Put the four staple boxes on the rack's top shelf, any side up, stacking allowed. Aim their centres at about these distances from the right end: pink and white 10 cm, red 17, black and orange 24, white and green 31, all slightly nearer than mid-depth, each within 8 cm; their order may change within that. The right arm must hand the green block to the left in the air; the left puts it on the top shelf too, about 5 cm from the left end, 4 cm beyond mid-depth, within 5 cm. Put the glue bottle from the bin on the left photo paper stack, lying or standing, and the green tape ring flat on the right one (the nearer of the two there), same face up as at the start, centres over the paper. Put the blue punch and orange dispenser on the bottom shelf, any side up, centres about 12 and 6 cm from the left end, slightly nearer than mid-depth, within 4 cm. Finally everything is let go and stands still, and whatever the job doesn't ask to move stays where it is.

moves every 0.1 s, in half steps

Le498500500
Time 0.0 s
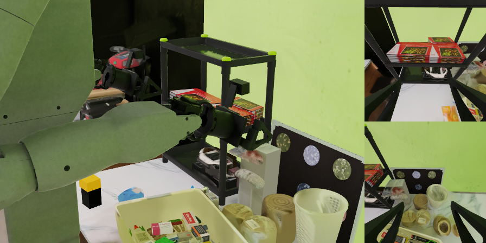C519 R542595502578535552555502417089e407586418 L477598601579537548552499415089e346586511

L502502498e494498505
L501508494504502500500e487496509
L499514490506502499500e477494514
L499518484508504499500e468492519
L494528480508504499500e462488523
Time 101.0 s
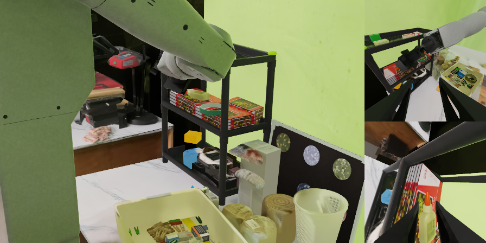C519 R499608641517562576548427549032e509554494 L446573618594521473473499404050e302537581

R455480470
R433484444500502502500
R425492422500504504500
R454522394497506512500
R495550372494512521500
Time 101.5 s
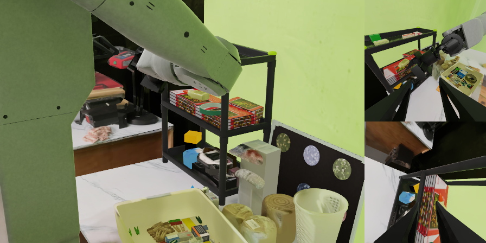C519 R482605625514563576552430549032e511559482 L446573618594521473473499404050e302537581

R538570360490518523505e510552367
R558576356490520521505
R548576357490518523505
R536570358492516525500
R536568360492516525500
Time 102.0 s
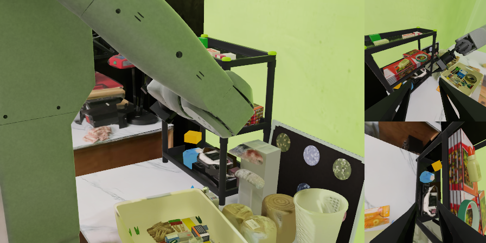C519 R493621593511571570572446544038e512568451 L446573618594521473473499404050e302537581

R540566362492518525500
R542568360490518523505
R540568360492516523505
R536566360492516523505
R538566358492518523500
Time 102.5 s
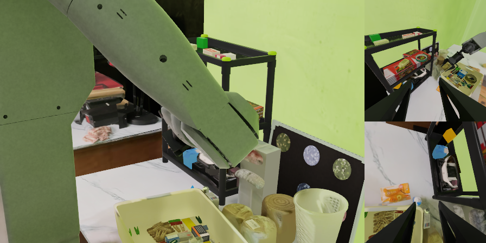C519 R502635562504577564587466535044e510568422 L446573618594521473473499404050e302537581

R538566360490518523500
R538566360490516523500
R536570366492516523500
R537576372492516521500
R524588412493510513505
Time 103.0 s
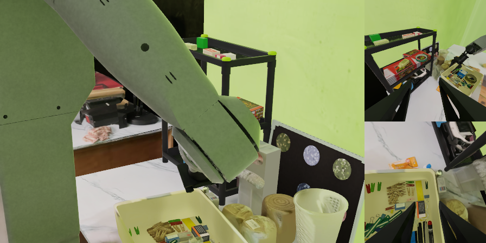C519 R510651532498580560596484525045e506564402 L446573618594521473473499404050e302537581

R512590451495504507505
R499564486
R491536507
R493514509
R502506502
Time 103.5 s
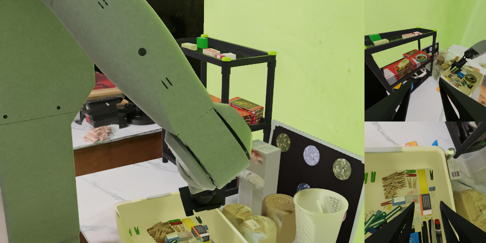C519 R510663529495581558596488524048e504566402 L446573618594521473473499404050e302537581

R504500500
R504500498
R504500498
R504500498
R504500498
R504500498
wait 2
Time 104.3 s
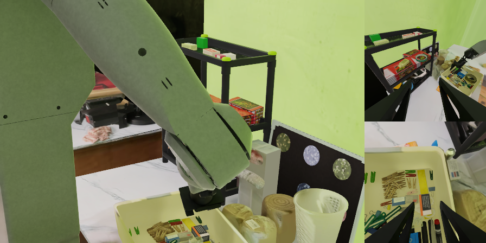C519 R510663529496581558596488524048e503566402 L446573618594521473473499404050e302537581

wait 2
R502524496
R503548492
R503560490
R488558497
R482546504
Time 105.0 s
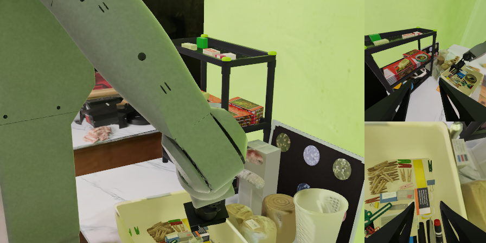C519 R513674526497581558596487524048e502569405 L446573618594521473473499404050e302537581

R489534507
R494524505
R496522500
R494516503
R494514503
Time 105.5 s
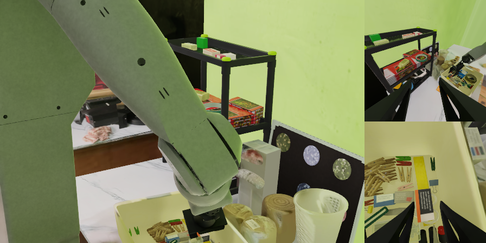C519 R512678527497581559596487524048e501571407 L446573618594521473473499404050e302537581

R492510503
R492508499
R494506497500500500471
R494506497500500500471
R494506497498502500484
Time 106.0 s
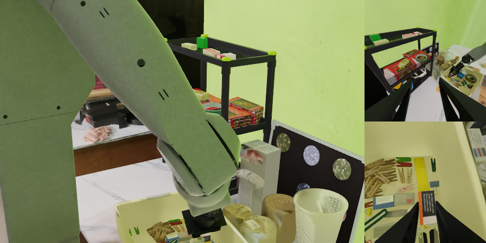C519 R512679527497580559596487524031e500571408 L446573618594521473473499404050e302537581

R496504498498500500490
R496502498500500500490
R496502498500500502490
R496492498
R496480498
R495456494
R495434492
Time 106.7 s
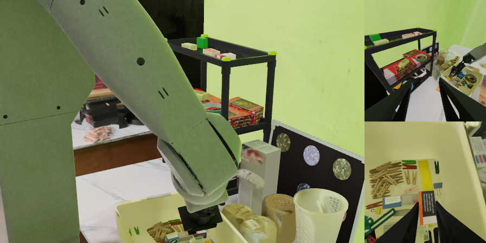C519 R509675527495581558596488524031e501570406 L446573618594521473473499404050e302537581

R501420490
R507416489
R508444497
R508474501
R510494503
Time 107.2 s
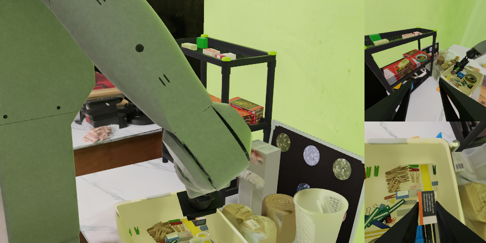C519 R509664524496581558596488524031e503565398 L446573618594521473473499404050e302537581

R507492507
R503494506
R502496504
R502496502
R502498502
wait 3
R498478498
R497456494
R491412513
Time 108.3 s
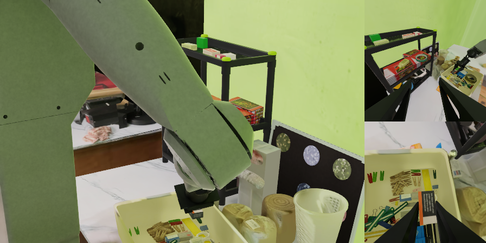C519 R507658525495581559596489524031e504563398 L446573618594521473473499404050e302537581

R498386518502498500490
R495376557508496499490
R491384585510494501490
R485396598510492503490
R479394604510492505490
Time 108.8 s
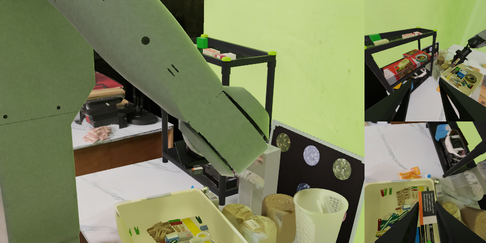C519 R506631540493578562596488526031e510560401 L446573618594521473473499404050e302537581

R479392604510492505490
R485392602510492503490
R485392602512492503490
R483392602512492505490
R481392602510492505490
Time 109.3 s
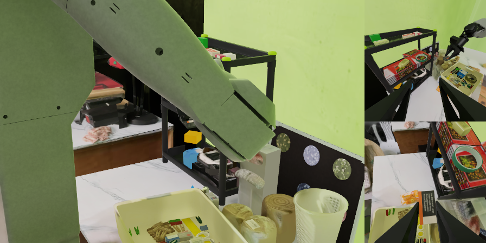C519 R503606564486572568595489531031e515562418 L446573618594521473473499404050e302537581

R481392602510492503490
R481392602510492503490
R483392602510492503490
R485394602510492503490
R483392602510492503490
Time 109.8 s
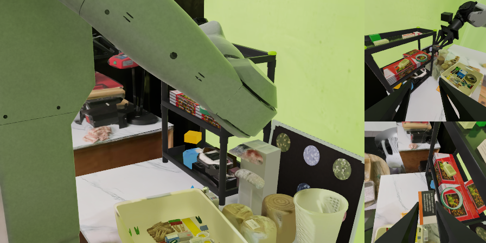C519 R499580587480566573593489535031e520561441 L446573618594521473473499404050e302537581

R483392602510492505490e531460604
R481392602510492505490e531450606
R498396609508494501490
R512400617508494497490
R527440622500494496490
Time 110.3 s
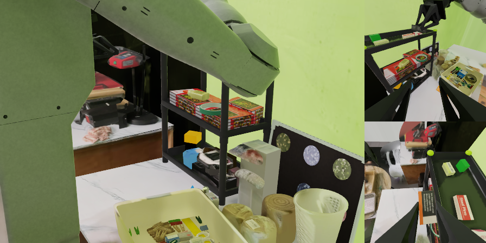C519 R498558613474561575591490540031e526550467 L446573618594521473473499404050e302537581

R549478624493496495490
R568516614487500491490e510414610
R575530602487500489490e503414602
R556550571483500487490e495436581
R551554552485502487490
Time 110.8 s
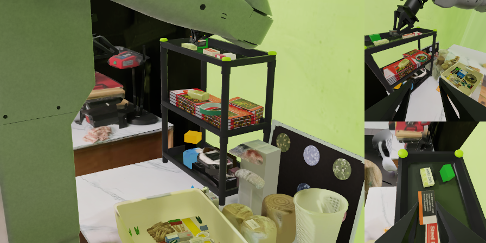C519 R513565635479571567590488541031e526534489 L446573618594521473473499404050e302537581

R514538525491500493490
R495532508
R492524501
R500518500
R502510500500500500517
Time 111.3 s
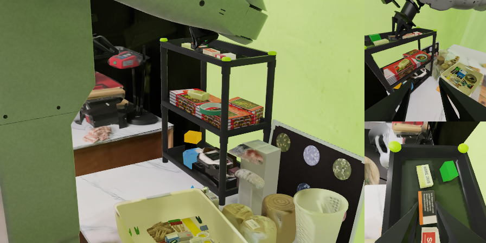C519 R513570637479573565590488542032e524533493 L446573618594521473473499404050e302537581

R504506498500500500517e506492497
R502504498500500500513e506492497
R502506498
hold
hold
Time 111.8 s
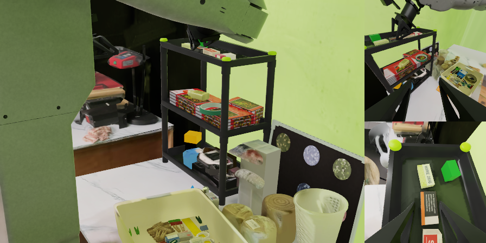C519 R512571637479573565590488543046e525533493 L446573618594521473473499404050e302537581

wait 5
R500486500
R500472500504500502500
R491446491508500503500
R484426479511500507500
R457436442513500509500
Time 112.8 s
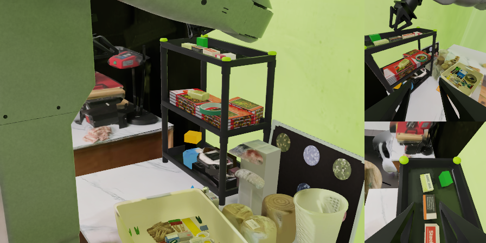C519 R510558635478568570590487542046e527533489 L446573618594521473473499404050e302537581

R436456411515500511500
R420482385513498513500e524548385
R421502376507498511500e518546386
R439496375505500506500
R449486378506500503500
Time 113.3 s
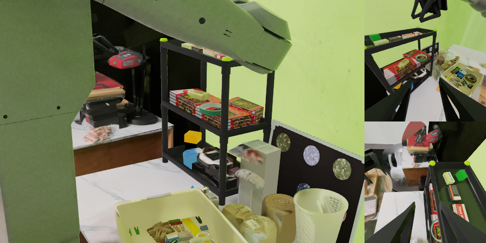C519 R493551610473558577591489541046e531542465 L446573618594521473473499404050e302537581

R458500391
R472508406e517492416
R484512437e521476442
R496504458
R507488485
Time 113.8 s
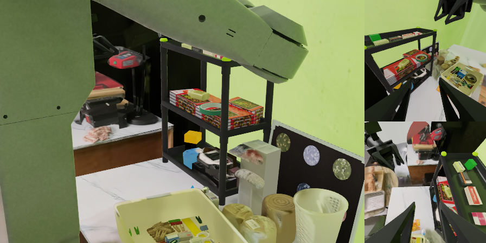C519 R488552592472559576591490541046e534542449 L446573618594521473473499404050e302537581

R500494496
R494500499
R496500498
hold
hold
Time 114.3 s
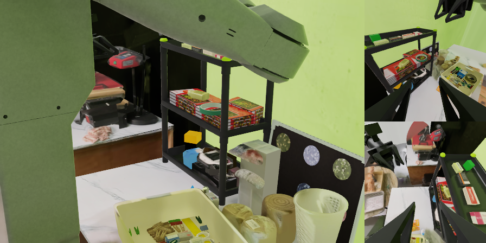C519 R488551592472558576591490541046e534542449 L446573618594521473473499404050e302537581

hold
hold
hold
hold
hold
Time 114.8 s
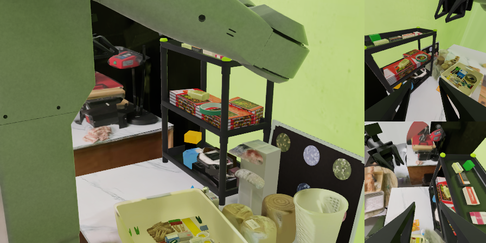C519 R488551592472558576591490541046e534542449 L446573618594521473473499404050e302537581

hold
hold
hold
hold
hold
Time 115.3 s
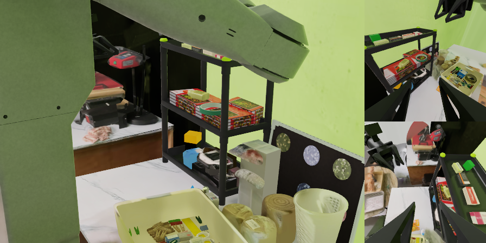C519 R488551592472558576591490541046e534542449 L446573618594521473473499404050e302537581

done
